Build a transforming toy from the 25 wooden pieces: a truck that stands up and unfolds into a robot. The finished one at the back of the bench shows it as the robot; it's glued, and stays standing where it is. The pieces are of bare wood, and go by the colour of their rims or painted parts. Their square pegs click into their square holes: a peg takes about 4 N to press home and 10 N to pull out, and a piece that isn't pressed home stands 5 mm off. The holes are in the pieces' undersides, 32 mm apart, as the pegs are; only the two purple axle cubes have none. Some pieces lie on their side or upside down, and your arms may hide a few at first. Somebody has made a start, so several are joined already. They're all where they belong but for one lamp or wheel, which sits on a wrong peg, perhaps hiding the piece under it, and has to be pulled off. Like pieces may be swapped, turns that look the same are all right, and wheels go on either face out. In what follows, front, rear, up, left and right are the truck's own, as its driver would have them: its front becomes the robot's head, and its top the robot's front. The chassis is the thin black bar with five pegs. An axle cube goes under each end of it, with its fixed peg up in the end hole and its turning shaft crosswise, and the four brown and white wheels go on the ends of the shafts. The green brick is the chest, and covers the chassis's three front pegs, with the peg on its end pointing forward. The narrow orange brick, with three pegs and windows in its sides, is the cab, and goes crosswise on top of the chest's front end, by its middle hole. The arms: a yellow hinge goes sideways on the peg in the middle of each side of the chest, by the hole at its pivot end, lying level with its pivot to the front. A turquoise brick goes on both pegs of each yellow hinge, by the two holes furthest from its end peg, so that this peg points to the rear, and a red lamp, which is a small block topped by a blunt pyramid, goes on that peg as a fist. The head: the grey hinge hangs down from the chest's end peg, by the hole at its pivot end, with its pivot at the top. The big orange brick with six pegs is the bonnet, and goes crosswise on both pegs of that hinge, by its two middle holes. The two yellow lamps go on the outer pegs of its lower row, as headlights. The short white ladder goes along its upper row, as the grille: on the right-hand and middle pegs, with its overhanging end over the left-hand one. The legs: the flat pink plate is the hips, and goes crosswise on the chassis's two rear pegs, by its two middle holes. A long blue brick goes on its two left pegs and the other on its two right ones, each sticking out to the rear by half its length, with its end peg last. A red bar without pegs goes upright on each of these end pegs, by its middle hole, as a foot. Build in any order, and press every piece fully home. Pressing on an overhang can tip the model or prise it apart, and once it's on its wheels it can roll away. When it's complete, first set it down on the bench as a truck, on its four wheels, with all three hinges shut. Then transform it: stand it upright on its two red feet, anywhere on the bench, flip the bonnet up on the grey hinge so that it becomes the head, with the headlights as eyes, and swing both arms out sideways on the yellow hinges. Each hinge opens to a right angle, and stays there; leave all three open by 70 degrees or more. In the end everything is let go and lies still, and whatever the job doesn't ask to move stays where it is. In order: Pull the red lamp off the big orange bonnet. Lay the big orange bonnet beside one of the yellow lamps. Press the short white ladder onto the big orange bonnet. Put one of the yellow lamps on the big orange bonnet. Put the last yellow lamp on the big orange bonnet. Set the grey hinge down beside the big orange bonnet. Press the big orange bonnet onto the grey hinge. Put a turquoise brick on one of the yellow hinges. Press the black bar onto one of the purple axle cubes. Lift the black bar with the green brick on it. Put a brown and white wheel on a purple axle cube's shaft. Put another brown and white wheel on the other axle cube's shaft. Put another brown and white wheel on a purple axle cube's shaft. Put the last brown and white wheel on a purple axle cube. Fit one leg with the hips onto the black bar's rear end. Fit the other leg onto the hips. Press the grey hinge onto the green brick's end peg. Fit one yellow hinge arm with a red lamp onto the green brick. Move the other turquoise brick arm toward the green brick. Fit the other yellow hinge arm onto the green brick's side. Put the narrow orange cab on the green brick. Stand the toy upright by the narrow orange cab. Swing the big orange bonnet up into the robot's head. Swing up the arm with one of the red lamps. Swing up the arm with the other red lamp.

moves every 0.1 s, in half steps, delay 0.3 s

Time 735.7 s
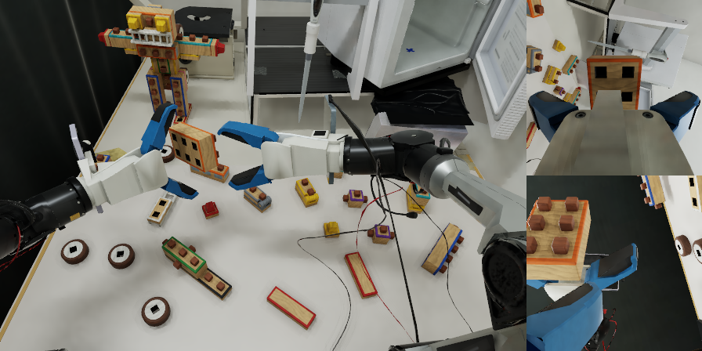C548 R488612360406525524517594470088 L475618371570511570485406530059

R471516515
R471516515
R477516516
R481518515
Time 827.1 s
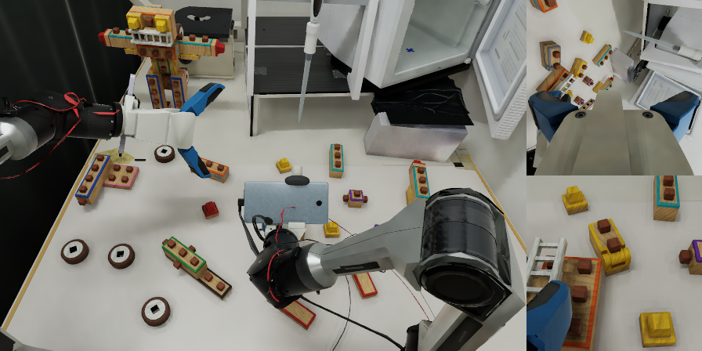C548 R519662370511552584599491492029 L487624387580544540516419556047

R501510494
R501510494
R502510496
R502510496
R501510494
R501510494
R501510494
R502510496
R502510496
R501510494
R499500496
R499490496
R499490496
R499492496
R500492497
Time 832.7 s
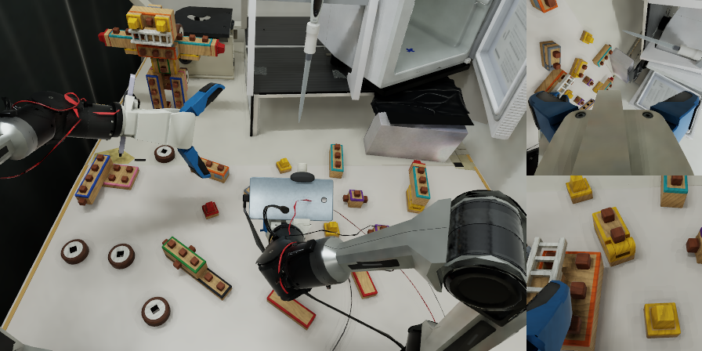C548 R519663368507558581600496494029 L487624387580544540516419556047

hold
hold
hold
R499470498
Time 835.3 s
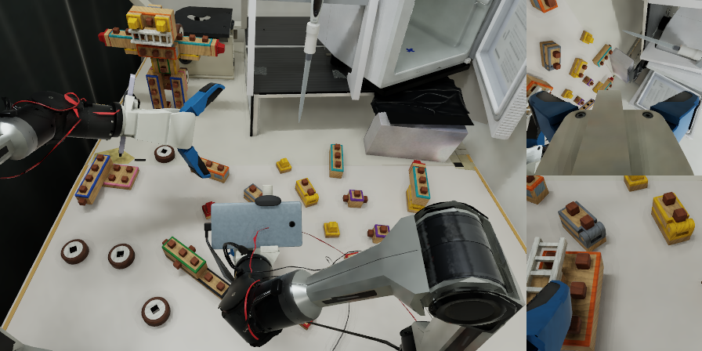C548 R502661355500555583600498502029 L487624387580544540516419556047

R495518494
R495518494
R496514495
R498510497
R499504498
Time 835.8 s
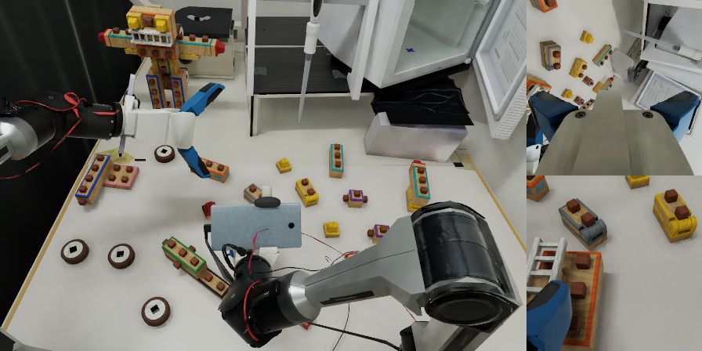C548 R501662355499556583600498502029 L487624387580544540516419556047

hold
hold
hold
R500500500501500502520
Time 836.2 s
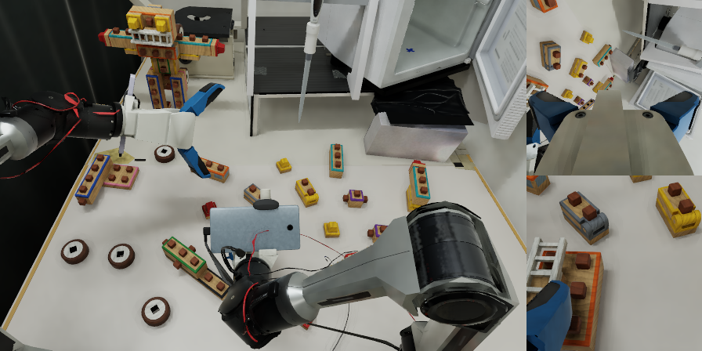C548 R501663354499557582600497503029 L487624387580544540516419556047

R500500500501500502520
R500500500501500502516
hold
R504502499
hold
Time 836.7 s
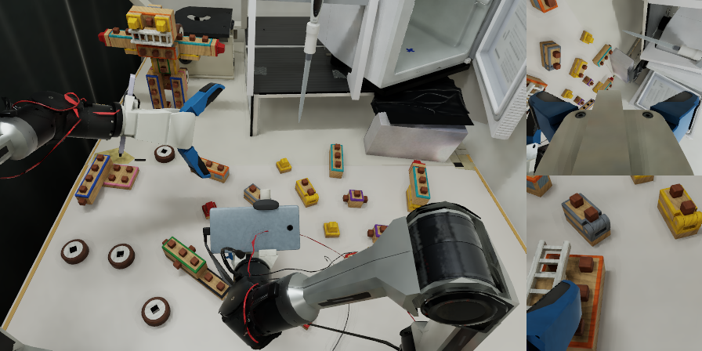C548 R500663354498556583600498504047 L487624387580544540516419556047

hold
R503480495498502501500
R505458491497504502500
R512456499494516512500
R518464506490530520500
R520478512488538527500
R524488517486540531500
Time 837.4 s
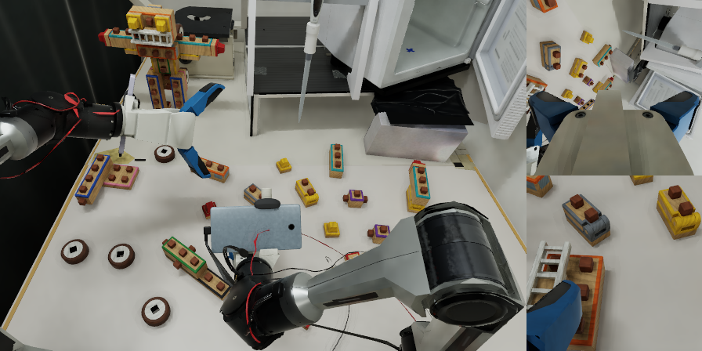C548 R501662354498556583600498504047 L487624387580544540516419556047

R523492520488542533500
R519492521486542534500
R515492519487540536500
R511494517487540536500
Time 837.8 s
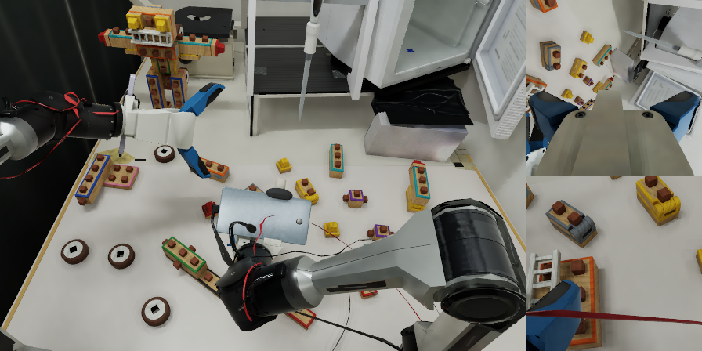C548 R504658355505561579598510485047 L487624387580544540516419556047

R506494518488538537500
R501494517490538539500
R499492518490538539500
R496490518491538537500
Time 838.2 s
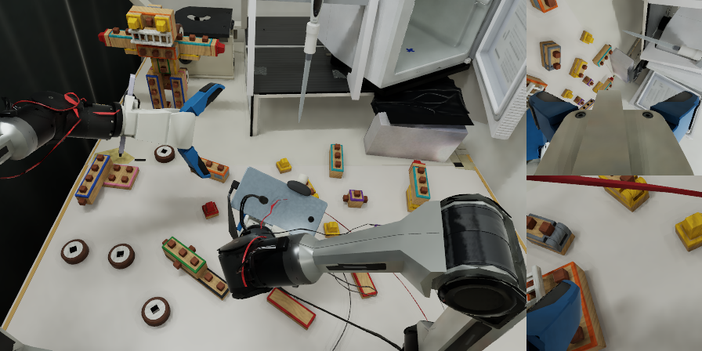C548 R508658358513567573590523463047 L487624387580544540516419556047

R496488518492538539500
R495486519492538539500
R495486522494538541500
R493484523494538541500
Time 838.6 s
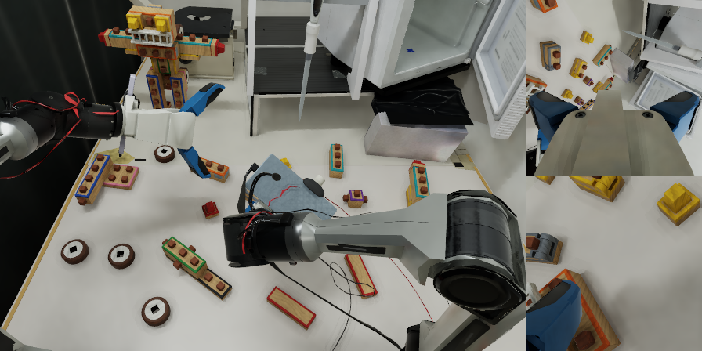C548 R510658361517573566575535443047 L487624387580544540516419556047

R491482525495538542500
R489478524495538542500
R488476527497536541500
R488474527497536541500
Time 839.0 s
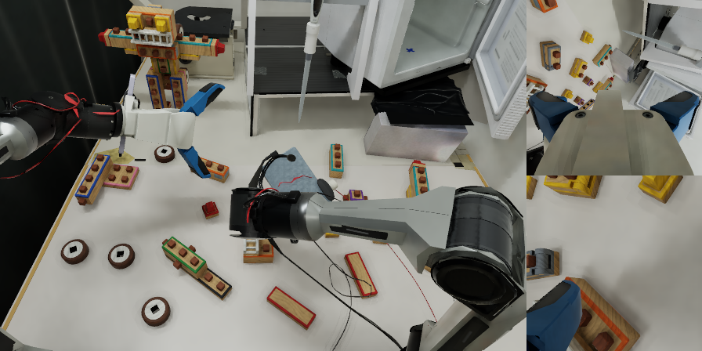C548 R512657365518578560554543428047 L487624387580544540516419556047

R488472530499536541500
R486470531499538541500
R486466534501538543500
R487464536501538543500
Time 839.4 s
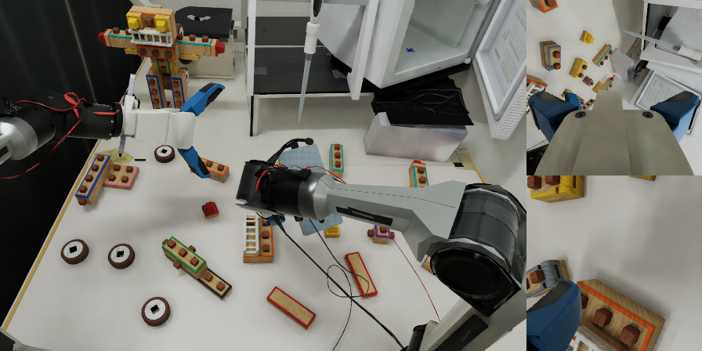C548 R513656368516582554529548418047 L487624387580544540516419556047

R488462537501536543500
R488460537503536543500
R488456540503536543500
R489454541503538543500
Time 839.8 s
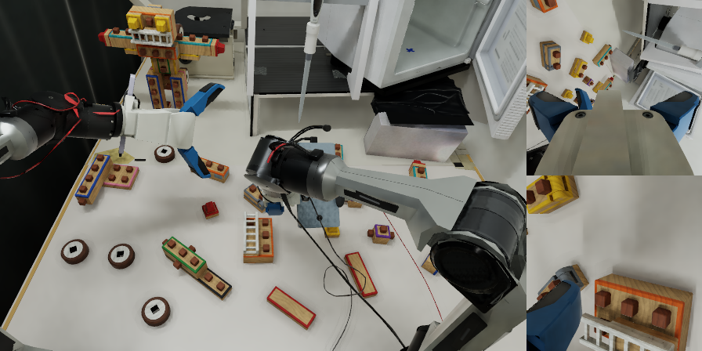C548 R514653372514586550502550413047 L487624387580544540516419556047

R489450544503538543500
R492448545505538542500
R493448546506536543500
R493448549506536543500
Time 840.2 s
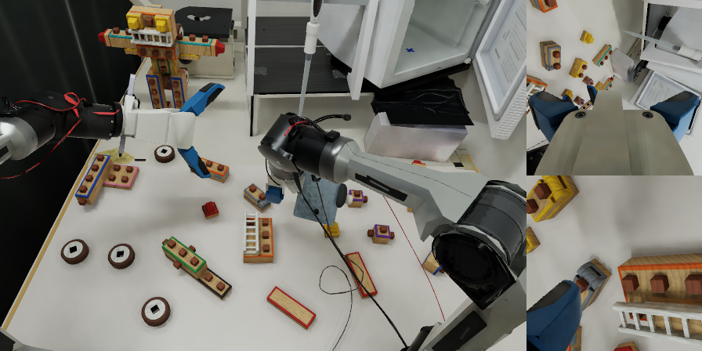C548 R516650377509588547478548415047 L487624387580544540516419556047

R492452552506536543500
R490454556506536543500
R490468561505534545500
R489480567503534543500
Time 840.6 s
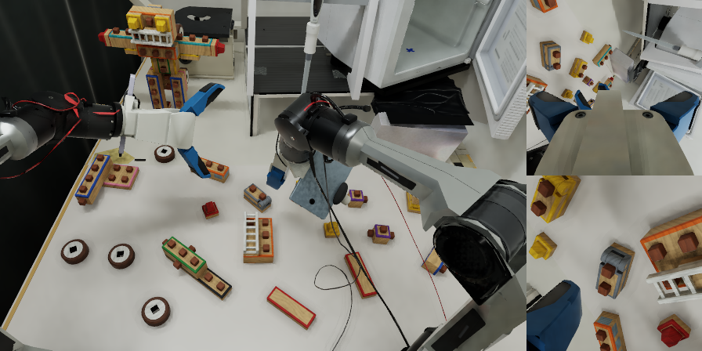C548 R517646383503589545449540424047 L487624387580544540516419556047

R490502574501534543500
R490518581499534541500
R494530583500532538500
R496530579502530534500
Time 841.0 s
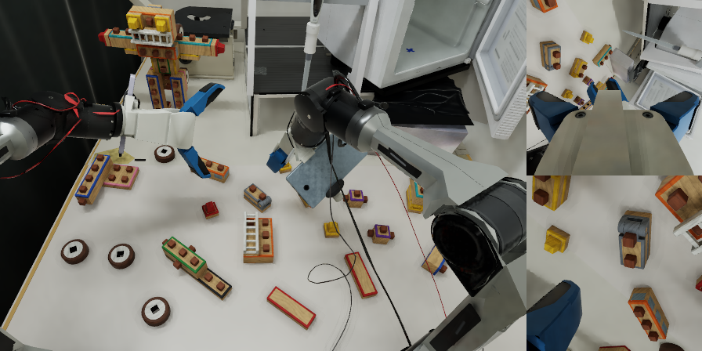C548 R519644391494589545428528436047 L487624387580544540516419556047

R497524571503524530500
R493508556506518523500
R497500551506514518500
R499496547507512515500
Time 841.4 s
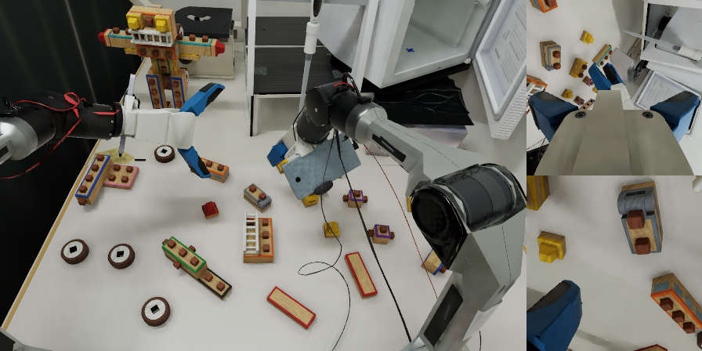C548 R520652400488590542415512450047 L487624387580544540516419556047

R500496546507512515500
R501494543508512514500
R499490541508512514500
R500488538508510514500
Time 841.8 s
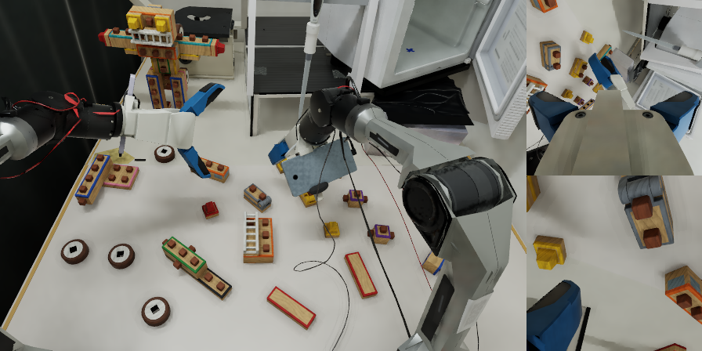C548 R521657405485590542410506456047 L487624387580544540516419556047

R500490536507510512500
R500490536509508511500
R500488536507508509500
R498484532509506508500
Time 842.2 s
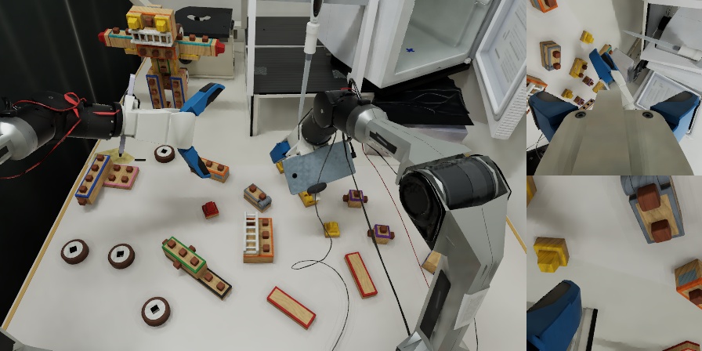C548 R522659407484589543408503460047 L487624387580544540516419556047

R497482528508504507500
R495478527509504508500
R495478527509504508500
R495478527509504505500
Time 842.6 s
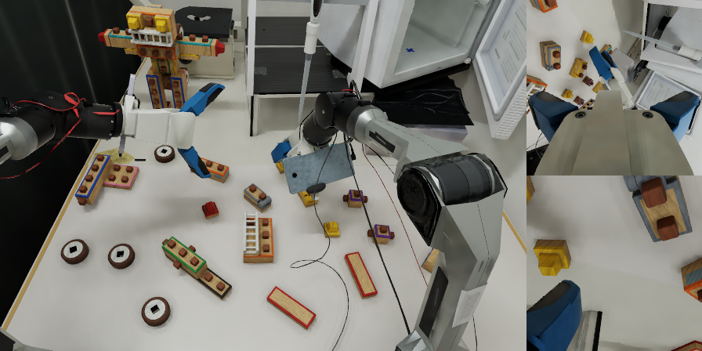C548 R523661409483589542407501463047 L487624387580544540516419556047

R496478524509502505500
R496480521508502504500
R498486514
R498492507
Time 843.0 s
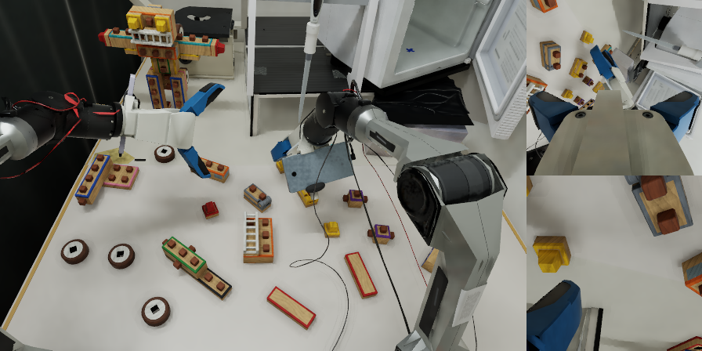C548 R522661410483589543407500464047 L487624387580544540516419556047

R500496503
hold
hold
hold
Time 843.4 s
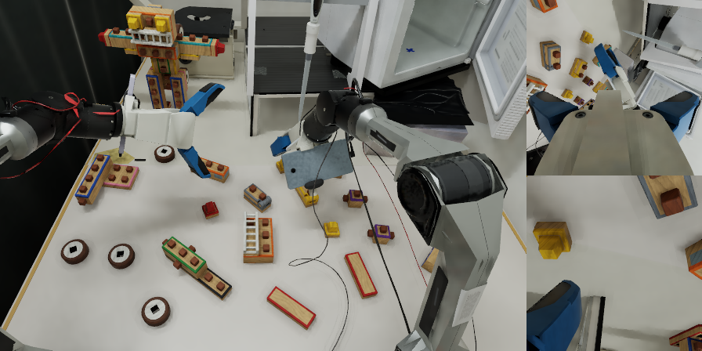C548 R522659412482587546407499464047 L487624387580544540516419556047

hold
R499518506498500501495
R497534510498500501495
R496536511
R497536510
R498534507
R498532504
